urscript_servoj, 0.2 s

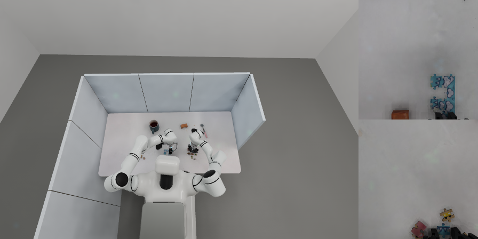R joints 41 108 -110 -66 -141 -87 236, 337 -194 12, 0 0 -100, -41 -91 0, 25. L joints -84 -120 142 36 104 71 33, 329 -9 38, 0 0 -100, 100 1 0, 13. Camera -163 -49 1430, 50 -2 -87, 0 -100 2
servoj([0.7112, 1.8927, -1.9117, -1.1504, -2.4664, -1.5263, 4.1116]) # right
rq_move(152) # right
servoj([-1.4727, -2.0910, 2.4768, 0.6283, 1.8076, 1.2443, 0.5746]) # left
rq_move(200) # left

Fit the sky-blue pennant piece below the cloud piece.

servoj([-1.4112, -2.0503, 2.5198, 0.7197, 1.8446, 1.2320, 0.5389]) # left
rq_move(219) # left
